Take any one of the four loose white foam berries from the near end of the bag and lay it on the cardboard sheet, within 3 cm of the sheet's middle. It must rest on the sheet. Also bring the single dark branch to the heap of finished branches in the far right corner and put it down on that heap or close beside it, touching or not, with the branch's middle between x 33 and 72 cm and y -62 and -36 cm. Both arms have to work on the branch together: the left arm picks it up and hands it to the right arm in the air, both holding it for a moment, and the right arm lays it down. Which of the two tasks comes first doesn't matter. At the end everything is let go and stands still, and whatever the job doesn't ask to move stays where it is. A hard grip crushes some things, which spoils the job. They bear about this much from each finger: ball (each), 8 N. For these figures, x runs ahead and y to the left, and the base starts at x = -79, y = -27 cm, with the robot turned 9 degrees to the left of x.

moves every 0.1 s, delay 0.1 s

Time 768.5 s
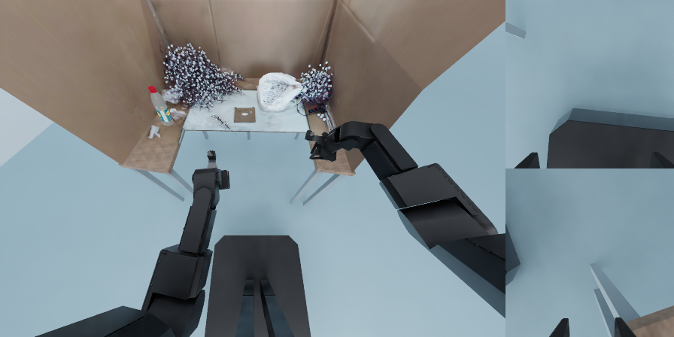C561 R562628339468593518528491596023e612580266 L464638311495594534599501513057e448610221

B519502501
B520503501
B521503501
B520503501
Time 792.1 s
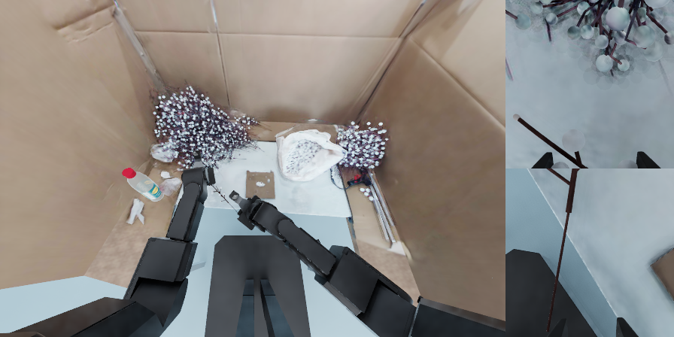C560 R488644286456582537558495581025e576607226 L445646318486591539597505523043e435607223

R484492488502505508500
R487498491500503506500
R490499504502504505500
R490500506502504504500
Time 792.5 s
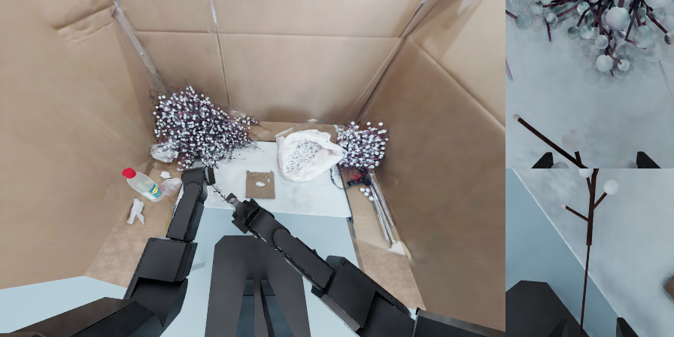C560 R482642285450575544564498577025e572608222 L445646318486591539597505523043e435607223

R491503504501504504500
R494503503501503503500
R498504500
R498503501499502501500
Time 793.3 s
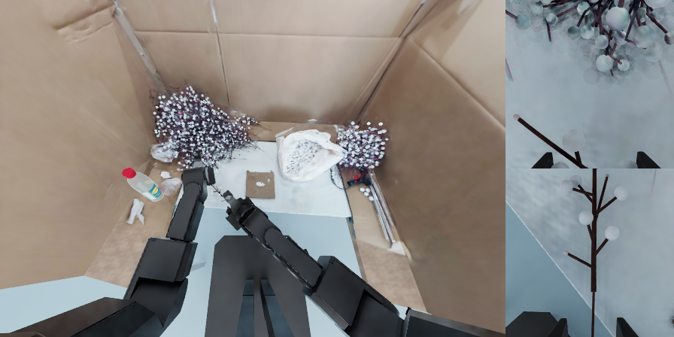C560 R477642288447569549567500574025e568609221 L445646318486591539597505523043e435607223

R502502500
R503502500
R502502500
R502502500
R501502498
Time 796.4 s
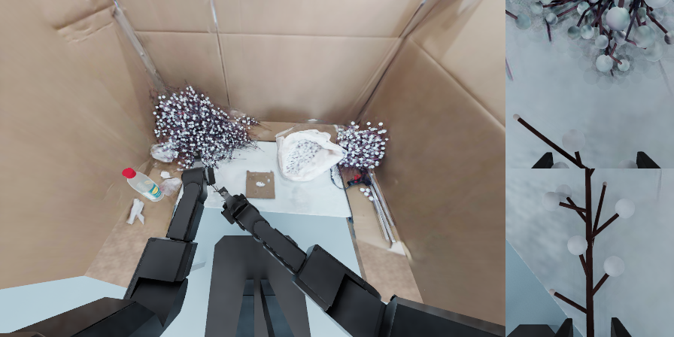C560 R471650293448569550569500572016e562609227 L445646318486591539597505523043e435607223

R500500500500500500494
R500500500500500500495
R500500500500500500495
R500500500500500500495
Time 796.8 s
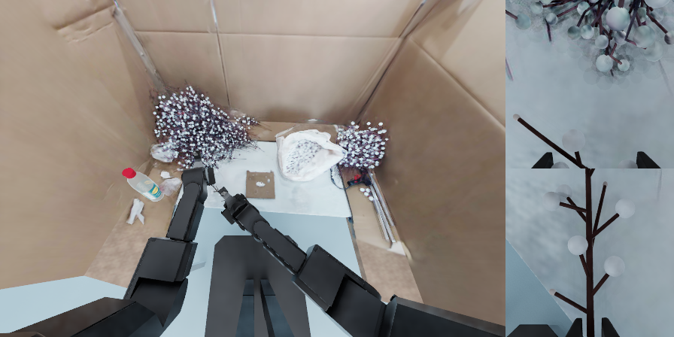C560 R471650293448569550569500572007e562609227 L445646318486591539597505523043e435607223

R500500500500500500495
hold
hold
hold
R500500500500500500507
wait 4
L500501500500500500516
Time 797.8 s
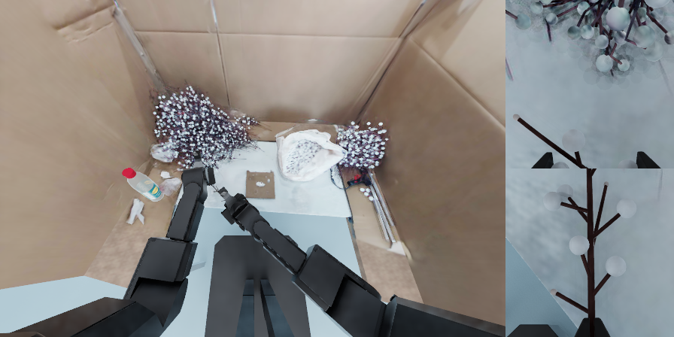C560 R471650293447569550569500572002e562609228 L445646318486591539597505523043e435607223

L500500500500500500516
L500501500500500500510
L500501500
hold
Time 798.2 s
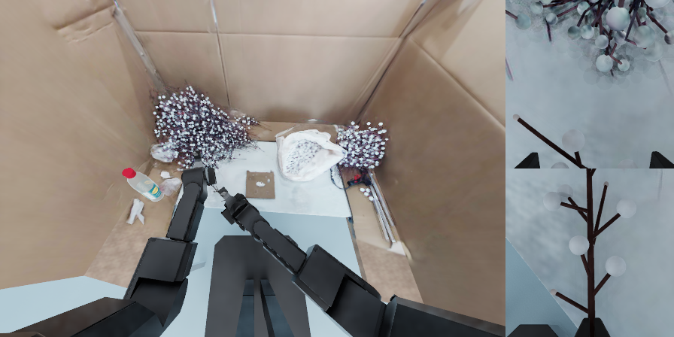C560 R471650293447569550569500572002e562609228 L445646318486591539597505523057e435607223

hold
L501496497
L502491495
R501500501 L502480492
L503472489
R507496503500502500500 L496471486
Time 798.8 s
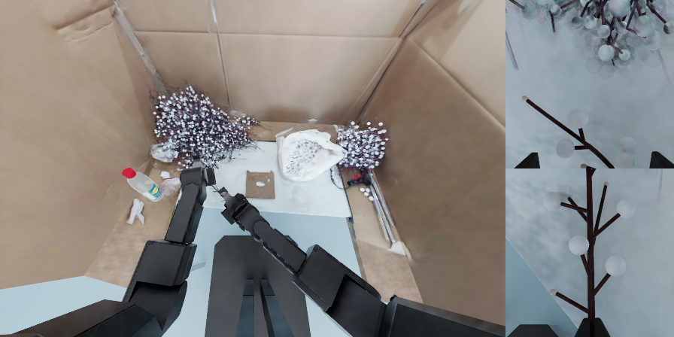C560 R471650293447569550569500572002e562609227 L445641315486592537597505524057e434607221

R513493504500504500500 L492474484
R522487507500506500500 L483480480
R532484509500508500500e520498495 L479482480
R537484508500508500500e523498492 L480486483
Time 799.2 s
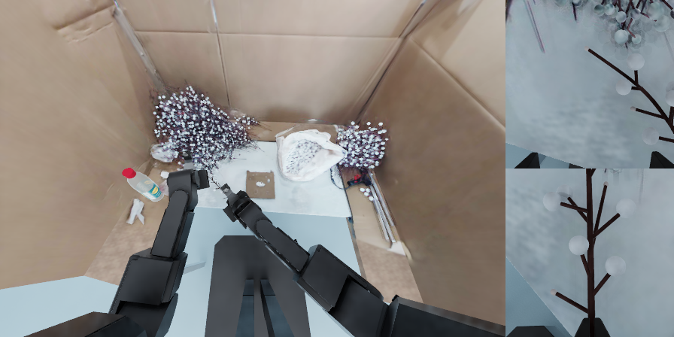C560 R477645297451569553574501567002e565609227 L440633307486591538597505524057e430605215

R536483507500507499500 L485489487
R535481507500509500500 L493493493
R534480507501509501500 L497495496
R535482507500508500500 L501498499
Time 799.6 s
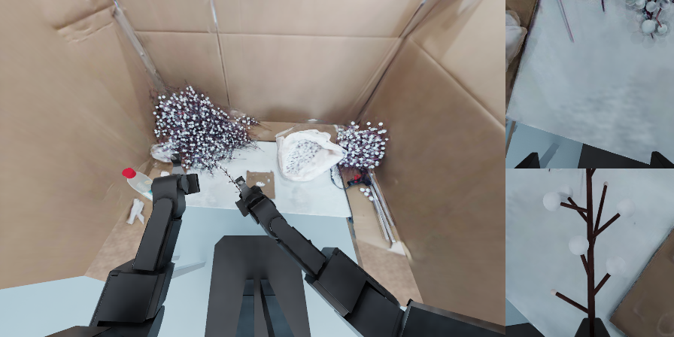C560 R490639300458570558581500559002e571608225 L436631303485591539597506524057e426603210

R536483508500508500500
R536481509501509500500
R536482507500509500500
R535482506500508500500 Le494498502
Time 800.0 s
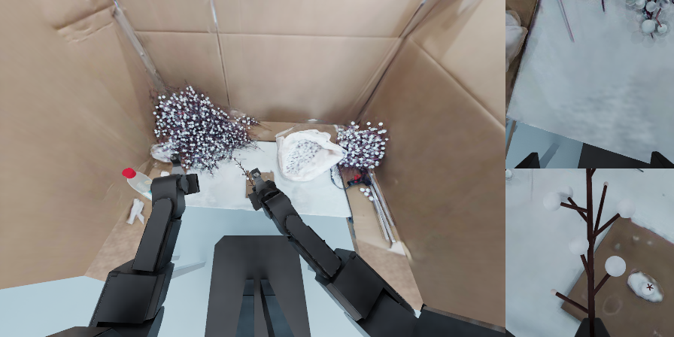C560 R503633304465571562587500550002e577607223 L436630303486591539597505524057e426603210

R536482508500509500500 Le493498502
R536482508501509500500
R535482507501508499500 L503500500
R536482506500508499500 L503500500
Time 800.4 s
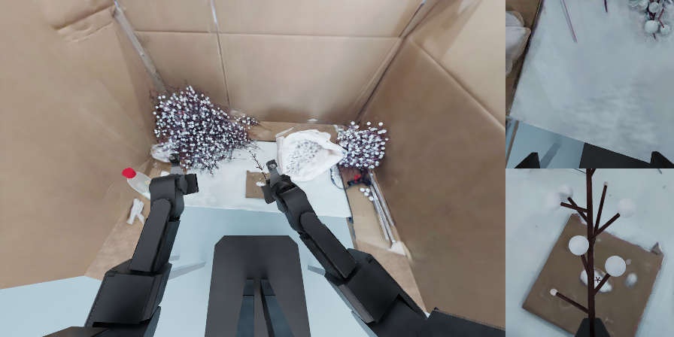C560 R516626308473571565592499540002e581606221 L435630303485591539597506524057e424603210

R536482508500508500500
R536481509501509500500
R536481509501509499500
R536484509501509499500
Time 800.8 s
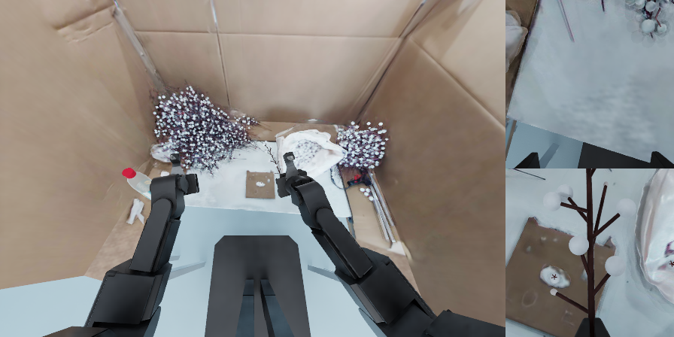C560 R529621311481572566596499528002e585605221 L436630303486591539597505523057e424603210

R537486511501509499500 Le494498503
R539490514501510499500 Le493498503
R539492515502510500500 L498499501
R539495514501510500500 L498499501
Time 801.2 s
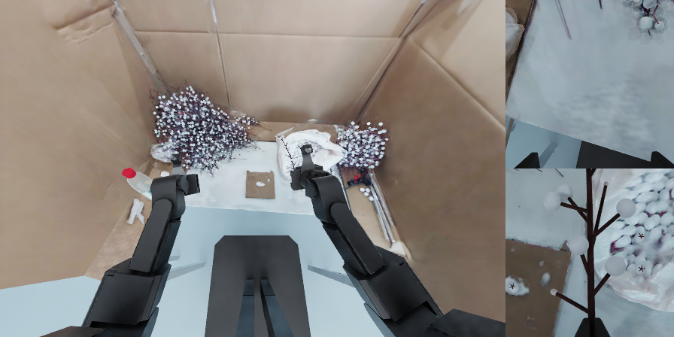C560 R542618316489572568599500516002e589603221 L436630303486591539597505523057e423602211

R541497513501511498500e505498498 L499499501
R541497514501511498500e504498500
R540500513500511500500
R539500513500511499500
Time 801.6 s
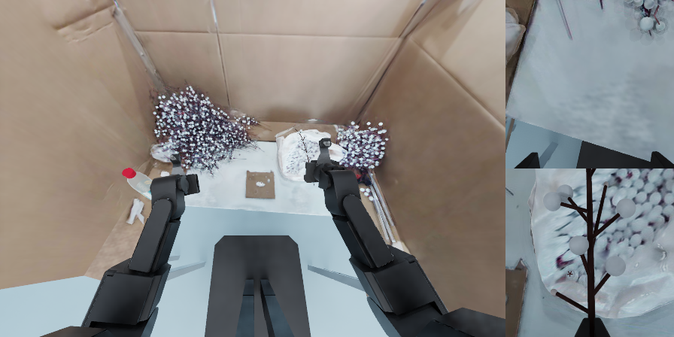C560 R555617321498572570600500502002e591603221 L436630303486591539597505524057e423602211

R542499513500511498500
R541499513500511499500 Le493497504
R541499513500511499500 Le492497504
R541499512499511499500
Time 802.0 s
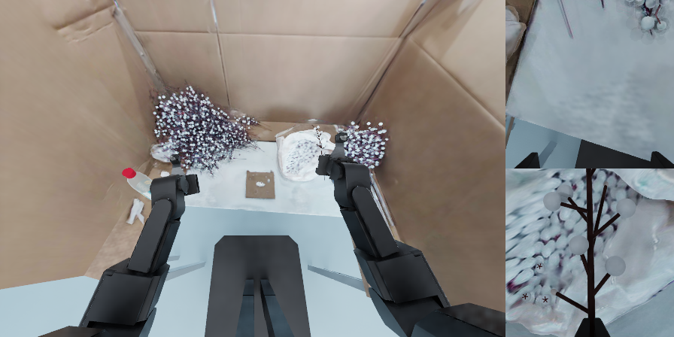C560 R569616326509571570599500488002e593602223 L435631303486591539597506523057e422602211

R541499512499511499500
R542498513500511499500
R541499513500511499500
R542500512500511498500
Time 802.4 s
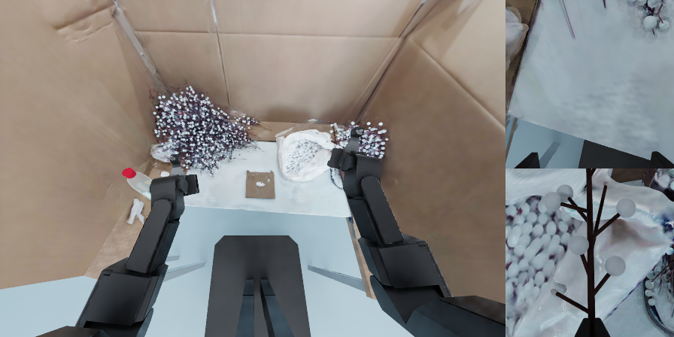C560 R583616331519572567596500474002e594601227 L435631303485591539597506523057e421601211

R541500512500511499500
R541500511499511499500 Le494498504
R542498512499512499500 Le493497505
R542498512500511499500 L498498502
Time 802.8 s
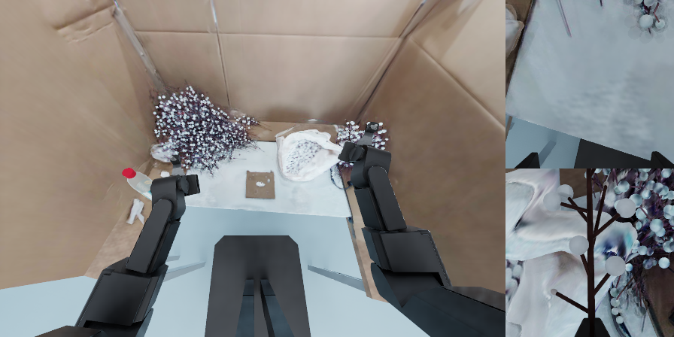C560 R597615336528572563592499460002e596600232 L436631303486591539597505523057e420601211

R542499512500511499500 L498499501
R542504510499509499500
R541506511498507500500
R541510510497504500500
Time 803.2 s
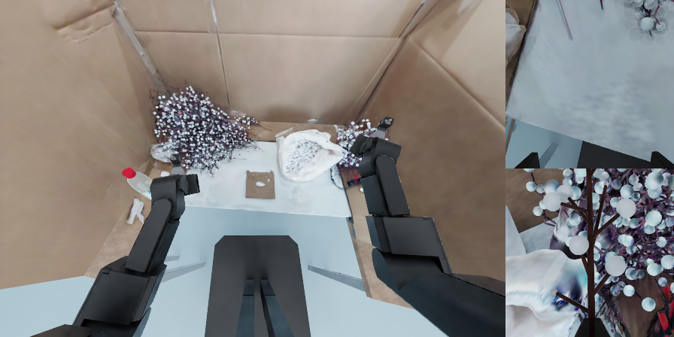C560 R611616341534573559587500450002e598598238 L436630303486591539597505523057e419601212

R541511510498503500500
R540513508497502499500e510492509 Le492497504
R535512507497502500500 Le492497504
R527509505498503501500
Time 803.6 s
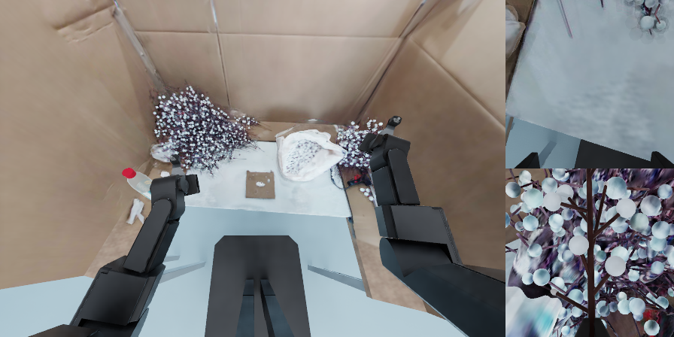C560 R623621346534574557586499449002e602595242 L435631302486591538597505523057e418600212

R524506503 L501499502
R521506503
R520505502
R517503502
